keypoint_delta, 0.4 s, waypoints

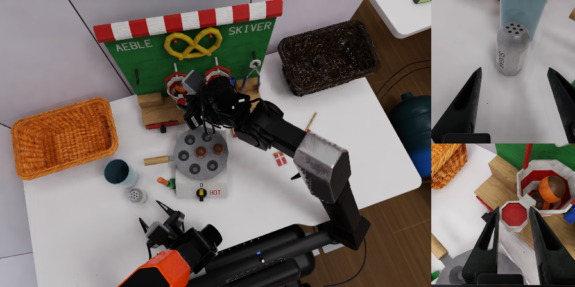R -84 665 302, -74 49 46, 58 12 81, 27. L -182 785 18, -71 25 65, 67 -4 74, 63. Camera 845, 0 96 27, 100 0 0

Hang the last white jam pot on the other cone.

R499509502516505521485498476 L500499500502502502497502495
